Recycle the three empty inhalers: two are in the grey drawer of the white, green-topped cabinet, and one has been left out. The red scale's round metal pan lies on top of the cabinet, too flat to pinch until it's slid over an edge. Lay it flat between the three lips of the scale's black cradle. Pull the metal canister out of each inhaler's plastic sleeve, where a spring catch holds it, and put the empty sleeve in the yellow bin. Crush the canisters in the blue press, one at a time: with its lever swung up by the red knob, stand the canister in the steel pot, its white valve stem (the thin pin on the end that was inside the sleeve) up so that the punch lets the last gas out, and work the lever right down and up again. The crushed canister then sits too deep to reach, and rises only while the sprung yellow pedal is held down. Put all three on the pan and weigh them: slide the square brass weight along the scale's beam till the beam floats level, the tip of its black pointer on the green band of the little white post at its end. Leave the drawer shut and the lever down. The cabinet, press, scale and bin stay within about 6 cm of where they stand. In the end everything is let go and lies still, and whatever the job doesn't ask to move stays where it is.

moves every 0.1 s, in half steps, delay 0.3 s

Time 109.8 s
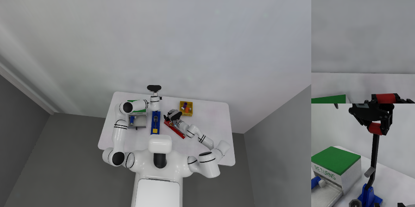C560 R523809404457560568585500553035e601759315 L503785433504579562600500493032e458695357

hold
hold
hold
hold
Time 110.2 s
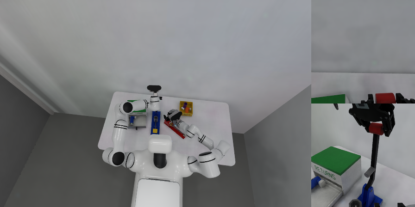C560 R523809404457560568585500553035e601759315 L503785432505579561600500493045e458695357

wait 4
L498486472500504500460
L496472446500506500460
L495466450500508502468
L495488456504516502468
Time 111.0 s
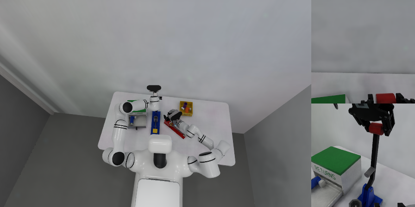C560 R523809404457560568585500553035e601759315 L503785431505579561600499493038e457694357

L495508456506520502468
L493524452504524504490
L490540447500524502490
L490556437496524502490
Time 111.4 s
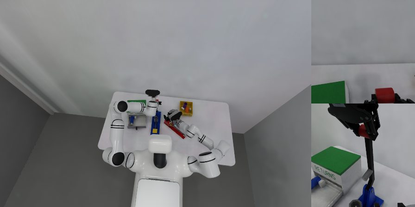C560 R523809404457560568585500553035e601759315 L502784419510579560599499486032e452688355

L500500500500500500490
L500500500500500500490
L507490510508506499490
L507490508504506500490
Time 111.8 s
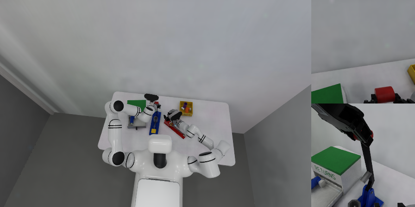C560 R523809404457560568585500553035e601759315 L502784415516576562597500476033e447688355

L507492508
L507492508
L506492506
L506492506
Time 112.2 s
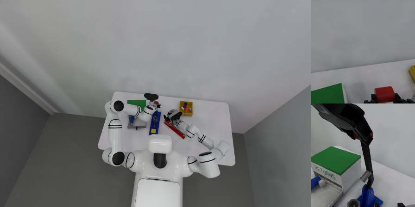C560 R523809404457560568585500553035e601759315 L501784416516576563597500476033e447687355

L506492506
L504492506
L502492506
L500492506
L499514484500508502490
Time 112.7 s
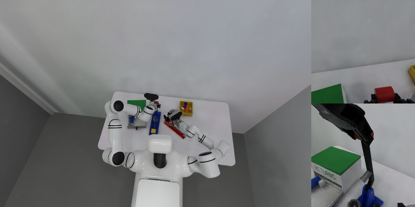C560 R523809404457560568585500553035e601759315 L502784416517576563597500474033e447687355

L498538464498518502490
L491556449494522504490
L489554453490512503490
L490572435484512503490
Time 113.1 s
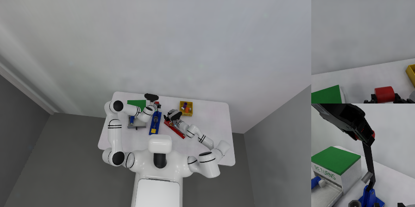C560 R523809404457560568585500553035e601759315 L503784415521574564595500469033e445688356

L486592415482520505490
L485610399478524505490
L500500500500500500490
L500500500500500500490
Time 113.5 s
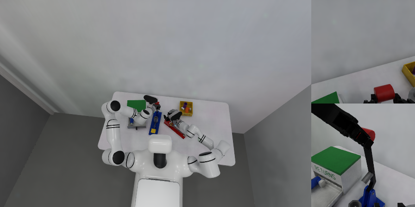C560 R523809404457560568585500553035e601759315 L503785415525572565593502462034e442690356

L506502504506512502490
L500500504502506502490
L491496509
L493494509
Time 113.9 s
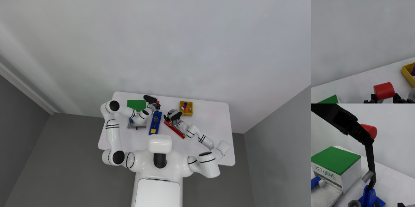C560 R523809404457560568585500553035e601759315 L504784415528570566591503458033e441691356

L493496509
L493496509
L495496508
L489494511496486502490
L485494511490474501490
L490494507490472499490
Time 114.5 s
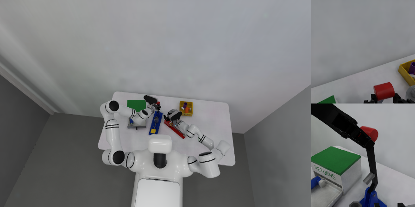C560 R523809404457560568585500553035e601759315 L504785415529570565590503457033e441690356

L502494502488474497490
L507512483490494499490
L514528467496512498490
L509544453494518500490
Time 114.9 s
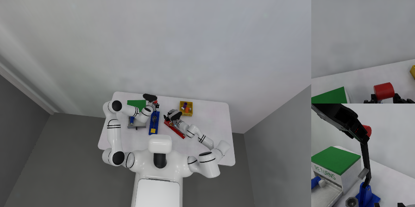C560 R523809404457560568585500553035e601759315 L499785417516575565596502474033e444688356

L502558444490520501490
L513538459494518500490
L520518473498518498490
L527502484502518498490
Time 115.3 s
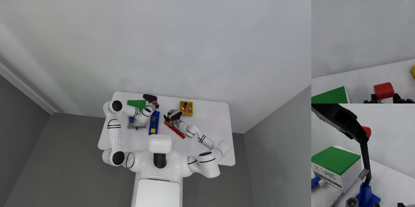C560 R523809404457560568585500553035e601759315 L499785417518573566595503470033e444689356

L528490498506516496490
L519514479500514498490
L503540458492510501490
L497544456488508501490
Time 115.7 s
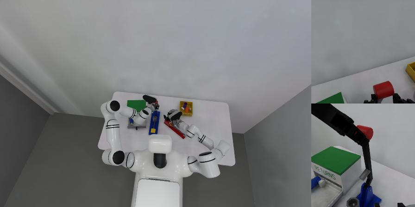C560 R523809404457560568585500553035e601759315 L501785416525570567592505460033e441690356

L498562440482508501490
L495582420478508501490
L496582418476508502471
L494566436482506503491e502518506
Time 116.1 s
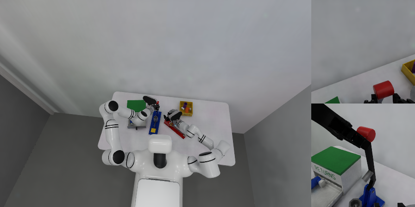C560 R523809404457560568585500553035e601759315 L501786415529569567589507455031e438693357

L489570433482506503500e502522506
L500500500500500500500
L500500500500500500500
L499512488
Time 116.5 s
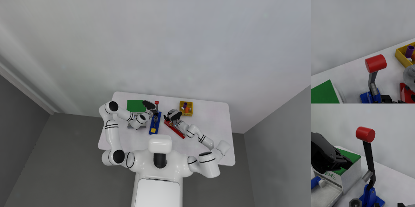C560 R523809404457560568585500553035e601759315 L500799404530575558587504450000e437696358

L496534464488502501500
L500524472490500501500
L498522474492500501500
L498520476492500501500
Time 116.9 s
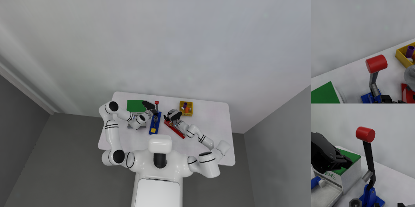C560 R523809404457560568585500553035e601759315 L500796407530573561587505450000e437696358

L500522474492500501500
L499516482
L499510490
L500504496
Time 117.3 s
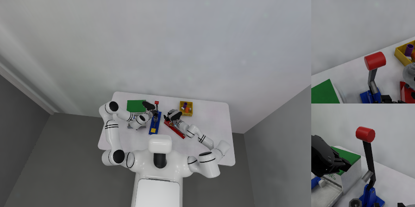C560 R523809404457560568585500553035e601759315 L500797405530574560587504450000e438697358

L500502498
hold
hold
L502482504494492500540
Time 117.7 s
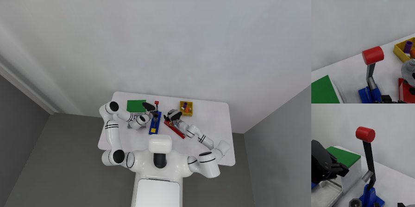C560 R523809404457560568585500553035e601759315 L500798404530575559587504450000e438697358

L503464508490482501540
L507444518492478501538
L507446516490478501518
L507446516490478501506
L507446516490478501500
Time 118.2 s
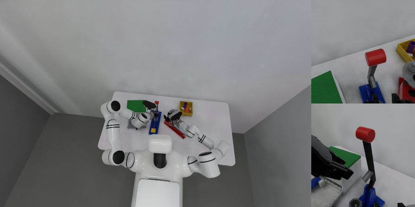C560 R523809404457560568585500553035e601759315 L499795404525579556591502458035e442691356

L509446519490476499500
L510448523490474499500
L513484537494484498500
L513524545
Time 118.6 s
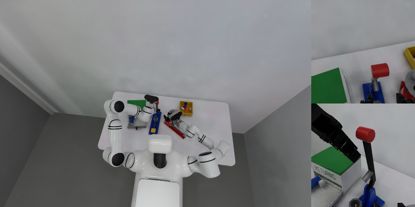C560 R523809404457560568585500553035e601759315 L500786406514584552596501472046e449681352

L506542532
L503538520
L503522510500500500480
L500508504500500500480
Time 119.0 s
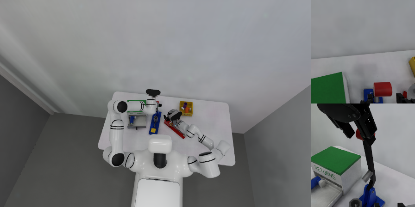C560 R523809404457560568585500553035e601759315 L502784414510586551598499481046e453682352

L502500502500500500488
L502500502500500500495
L502498500500500500495
L502498500500502500495
